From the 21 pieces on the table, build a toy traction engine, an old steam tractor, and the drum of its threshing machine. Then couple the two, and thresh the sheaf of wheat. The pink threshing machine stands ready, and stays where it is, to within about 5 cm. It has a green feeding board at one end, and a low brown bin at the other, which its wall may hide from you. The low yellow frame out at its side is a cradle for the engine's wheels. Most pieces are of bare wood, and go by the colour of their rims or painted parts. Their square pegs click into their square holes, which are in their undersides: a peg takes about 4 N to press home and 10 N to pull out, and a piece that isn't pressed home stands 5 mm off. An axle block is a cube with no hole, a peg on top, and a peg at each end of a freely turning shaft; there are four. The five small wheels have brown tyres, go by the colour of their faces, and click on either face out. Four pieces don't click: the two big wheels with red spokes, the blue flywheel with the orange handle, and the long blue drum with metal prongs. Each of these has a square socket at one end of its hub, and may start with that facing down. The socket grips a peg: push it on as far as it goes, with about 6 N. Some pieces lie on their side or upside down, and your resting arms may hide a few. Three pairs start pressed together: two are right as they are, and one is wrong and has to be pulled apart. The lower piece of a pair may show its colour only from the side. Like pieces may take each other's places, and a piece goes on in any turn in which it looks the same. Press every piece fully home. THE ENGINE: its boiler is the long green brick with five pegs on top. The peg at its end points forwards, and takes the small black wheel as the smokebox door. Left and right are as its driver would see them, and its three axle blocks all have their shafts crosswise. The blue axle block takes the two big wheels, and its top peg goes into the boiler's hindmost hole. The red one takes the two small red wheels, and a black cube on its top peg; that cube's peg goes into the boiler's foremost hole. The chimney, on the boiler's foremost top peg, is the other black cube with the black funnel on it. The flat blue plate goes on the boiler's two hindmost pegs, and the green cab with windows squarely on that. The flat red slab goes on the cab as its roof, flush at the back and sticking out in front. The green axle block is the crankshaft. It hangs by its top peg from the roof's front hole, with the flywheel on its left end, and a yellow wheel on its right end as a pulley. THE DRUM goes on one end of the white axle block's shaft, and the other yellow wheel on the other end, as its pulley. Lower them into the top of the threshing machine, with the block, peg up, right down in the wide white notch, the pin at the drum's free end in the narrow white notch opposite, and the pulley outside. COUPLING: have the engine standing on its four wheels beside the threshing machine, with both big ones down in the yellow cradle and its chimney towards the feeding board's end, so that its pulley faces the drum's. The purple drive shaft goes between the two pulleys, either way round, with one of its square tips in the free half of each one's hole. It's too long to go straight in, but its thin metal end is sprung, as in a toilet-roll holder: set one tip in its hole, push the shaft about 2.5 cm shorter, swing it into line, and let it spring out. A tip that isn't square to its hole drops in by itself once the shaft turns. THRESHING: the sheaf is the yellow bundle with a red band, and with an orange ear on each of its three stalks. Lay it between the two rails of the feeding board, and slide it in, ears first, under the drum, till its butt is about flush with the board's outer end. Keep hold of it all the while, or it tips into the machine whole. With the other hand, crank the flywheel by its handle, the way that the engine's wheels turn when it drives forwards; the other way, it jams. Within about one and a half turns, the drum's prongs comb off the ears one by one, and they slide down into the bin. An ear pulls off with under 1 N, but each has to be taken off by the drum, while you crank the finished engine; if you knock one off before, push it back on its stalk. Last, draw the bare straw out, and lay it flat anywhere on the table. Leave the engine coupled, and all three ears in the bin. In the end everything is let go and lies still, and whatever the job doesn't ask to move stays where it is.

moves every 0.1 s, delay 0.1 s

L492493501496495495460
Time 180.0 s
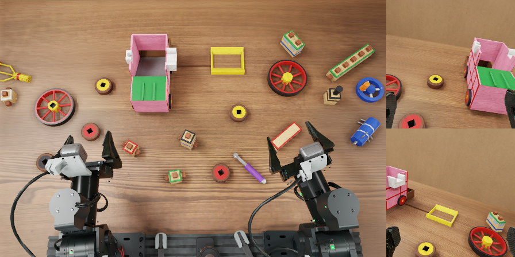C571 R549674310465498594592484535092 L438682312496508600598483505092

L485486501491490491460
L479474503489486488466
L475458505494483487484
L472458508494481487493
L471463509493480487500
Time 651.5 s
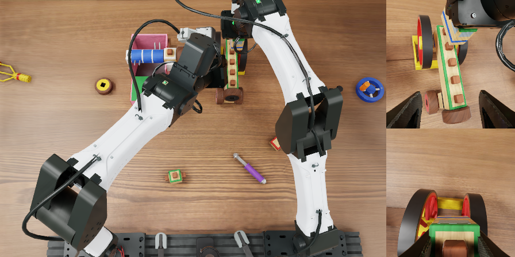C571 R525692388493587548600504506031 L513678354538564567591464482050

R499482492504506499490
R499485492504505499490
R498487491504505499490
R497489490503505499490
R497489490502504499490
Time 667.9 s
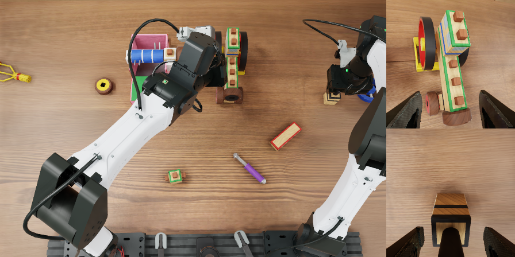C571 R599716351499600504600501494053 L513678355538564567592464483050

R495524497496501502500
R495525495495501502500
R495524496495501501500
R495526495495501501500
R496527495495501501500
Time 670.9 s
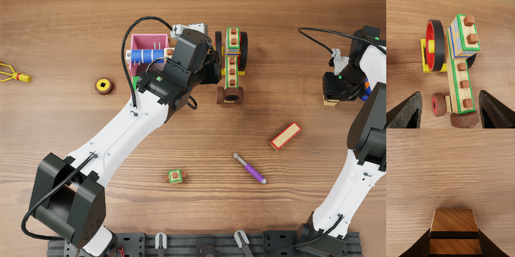C571 R597725348497600499600503492031 L507677357536564568592464485050

R491457517504500499490 L472488488501504501500
R490455521506500498490 L473493487500504501500
R484457523507501498490 L483496489500503501500
R478458519506502498490 L495500489499504501500
R474456520506502499490 L500504490498504501500
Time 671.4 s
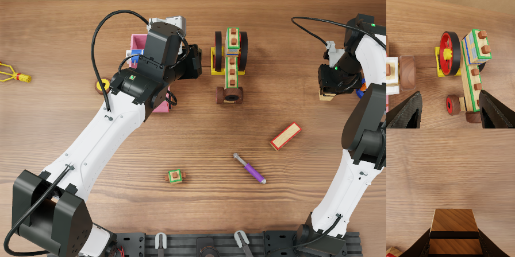C571 R591716350496600496600504495031 L498672357536562569592464485050

R470458520507502499490 L499504491498503501500
R468461519507503499490 L499503492
R466464516505503499490 L498502493
R479470513505504499490 L498502493
R478474512506504499490 L499500495
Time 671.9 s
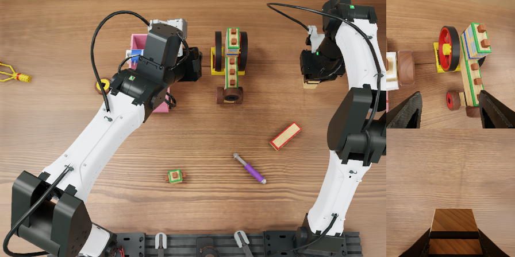C571 R576705355497600497600503497031 L498673355537564567592464483050

R474478508504504500490 L499500498
R466474508504503500490
R475477509504502500490
R475481507504503500490
R472483505503504501490
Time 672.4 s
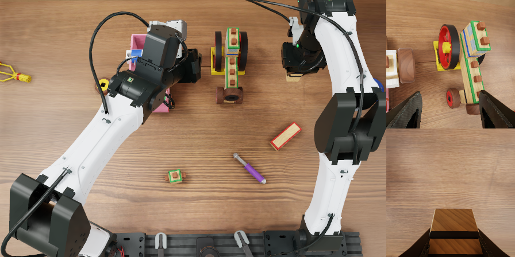C571 R563699356498600499600502498031 L498673354538564567592464482050

R465481504503504501490
R473482505503503501490
R473483503503503501490
R471484501503503501490
R465483500503503501490
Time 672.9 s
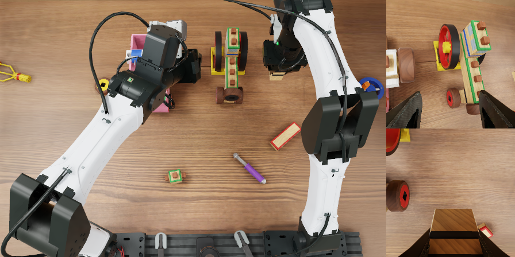C571 R551696356498600498600502498031 L497673354538564567592464482050

R473485501503503501490
R472486500504503501490
R472486497503504501490
R470486496503504501490
R472485498503503501490
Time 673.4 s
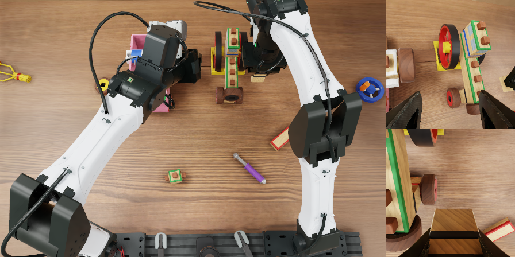C571 R537695353498600498600502499031 L497673354538564567592464482050

R478489499503503501490
R483491500503504502490
R485493500503503502490
R487493499503503501490
R489494500503503501490
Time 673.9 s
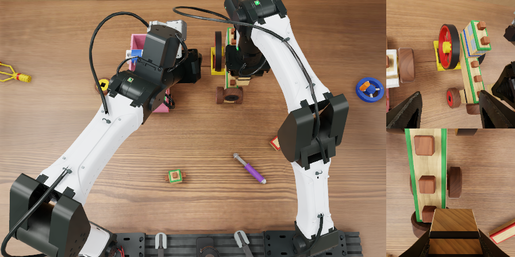C571 R528694351498600499600502499031 L497673354538564567592464482050

R491494500502503501490
R493494499502503501490
R493495500502502501490
R493495500
R495495500
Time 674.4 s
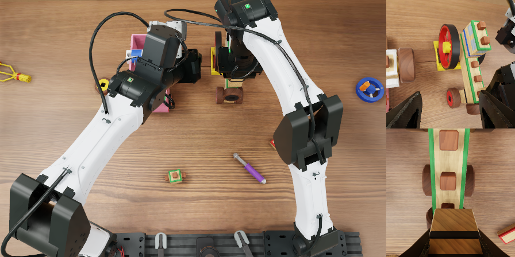C571 R524694350498600500600502499031 L497673354538564567592464482050

R498495501
R500495502
R501494502
R501494502
R501494502
R501494502
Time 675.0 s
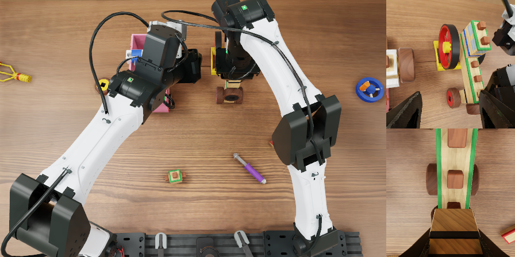C571 R523694350498600500600502498031 L497673354538564567592464482050

R500494502
R500494502
R501494502
R500494502
R500494502
R500494502
R500495502
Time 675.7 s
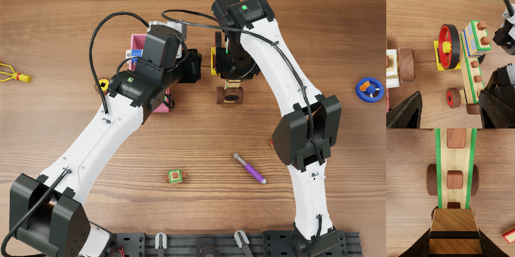C571 R523694350498600500600502497031 L497673354538564567592464482050

R500496501
R500497500
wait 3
R502500502500501501490
R504501504
R503501503
R504501503
R503502502
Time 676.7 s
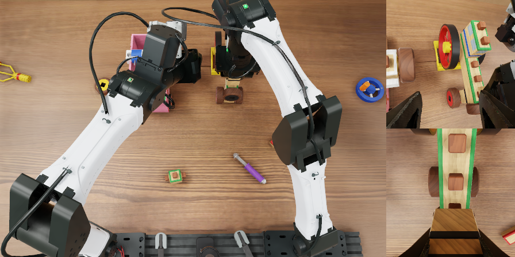C571 R523693351497600501600503497031 L497673354538564567592464482050

R502503502
R503504502
R503504501
R502504501
R502505501
R503505501
R503505501
R503505500
R502505499
R501505498
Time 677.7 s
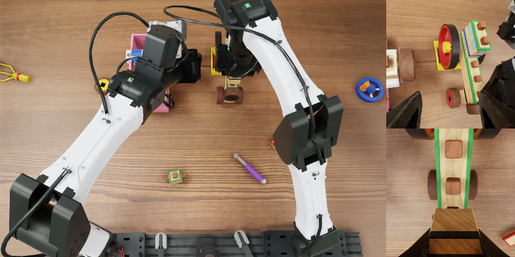C571 R523693352497600502600503496031 L497673354538564567592464482050

R501505498
R500503499
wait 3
R498501499
R497501498
R497502498
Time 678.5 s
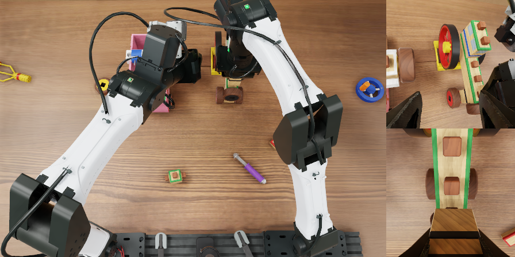C571 R523694351497600501600503496031 L497673354538564567592464482050

R497501497
R497500498
R498500498
R497499498
R497500498
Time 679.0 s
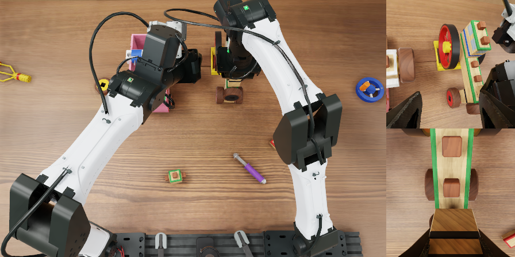C571 R523695351497600501600503496031 L497673354538564567592464482050

R498500497
R498500497
R498500497
R497501497
R498501498
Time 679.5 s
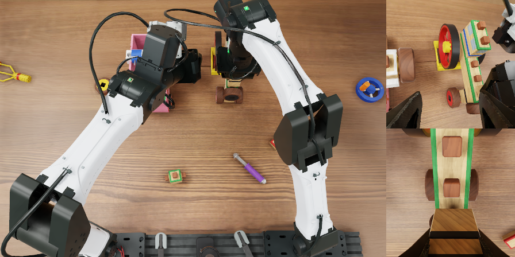C571 R523695351497600501600503496031 L497673354538564567592464482050

R499502498
R499502499
R499502499
R499503499
R499504499
R499504499
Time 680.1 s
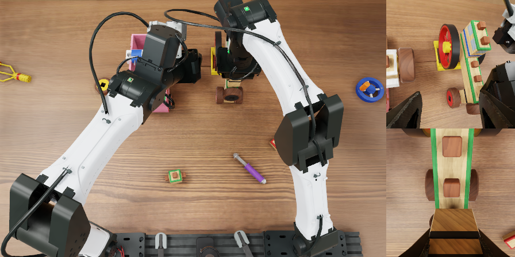C571 R523695351497600502600503496031 L497673354538564567592464482050

R499503499
R499503499
R499503499
R499503499
R499503499
R499503499
R499503499
R499503499
R499503499
R500503499
R499503499
R500503500
R500503500
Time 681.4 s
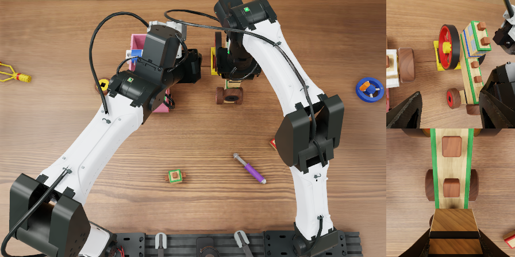C571 R523696351497600502600503496031 L497673354538564567592464483050

R500503500
R501497500
R502491499
R500492500
R498492502
R498492505
R498493506
R499493507
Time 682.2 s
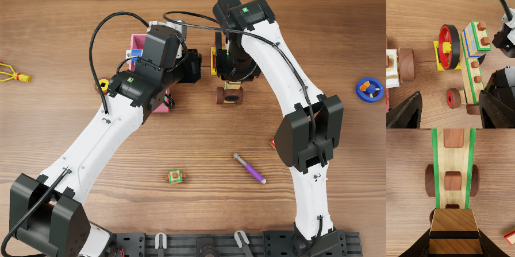C571 R523695349497600500600503497031 L497673354538564567592464483050

R499493507503501500490
R499493507503501500490
R499493507
R500494507
R501494507
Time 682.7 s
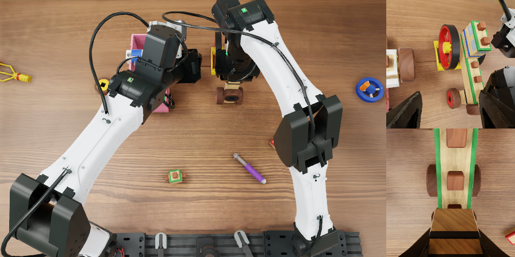C571 R522695349497600500600503496031 L497673354538564567592464483050

R501494506
R502495504
R502497502
R503499501
R503499501
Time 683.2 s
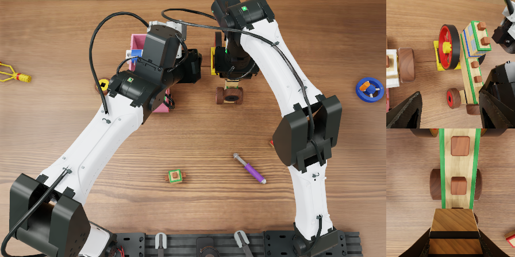C571 R522694351497600502600503496031 L497673354538564567592464483050

R503499501
R502499501
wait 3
R503500500
R505500499499500500490
R504500499
R504500500
R503500501
R503501502
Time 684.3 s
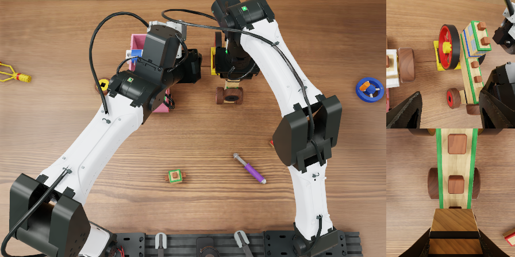C571 R522694350497600502600503496031 L497673354538564567592464483050

R503501502
R503501502
R502501501
hold
hold
hold
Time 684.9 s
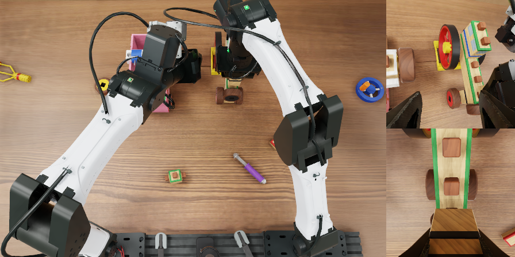C571 R523694351497600502600503496031 L497673354538564567592464483050

R497502499
R495502498501500501490
R495502498
R496503496
R497502495
R497502496
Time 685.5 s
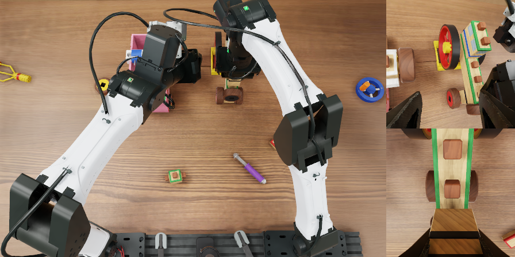C571 R523695351497600502600503496031 L497673354538564567592464483050

R497501496
R497500496
R497501496
R498501496
R498501496
R498502496
R498502496
